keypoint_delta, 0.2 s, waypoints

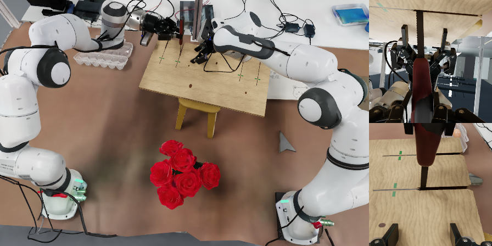R 64 939 823, -61 77 17, 27 0 96, 71. L -4 832 852, 95 15 -26, 25 9 96, 30. Camera 1196, 2 90 44, 100 -2 0

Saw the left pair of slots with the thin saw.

R499515503500498503496498494 L491445480494498475509507532
